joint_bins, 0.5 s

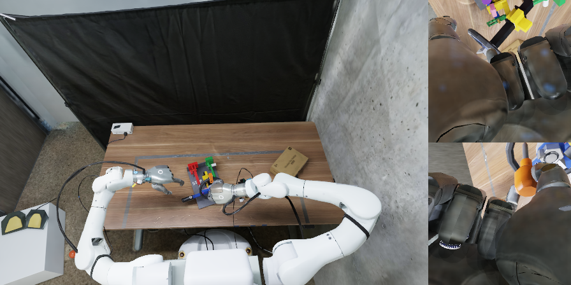R joints 90 -64 -152 -144 -63 15 -10, 377 -12 306, 70 20 -69, 21 -97 -7, 22, tips -40 -149 230, -39 -181 233, -13 -144 130, 6 -146 130, 25 -150 123. L joints 40 63 4 -100 -6 -62 -55, 402 189 292, -1 -29 -96, 54 -81 24, 50, tips -40 134 237, -40 193 237, -12 143 138, 9 144 134, 28 149 125. Camera -86 2 1391, 56 -1 -83, -4 -100 -2

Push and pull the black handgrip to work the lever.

119 136 132 135 127 122 126 0 128 128 128 128 128 128 128 128 128 128 128 128 128 128 128 128 128 128 128 128 128 128 135 128 128 128 128 128 128 128 128 128 128 128 128 128 128 128
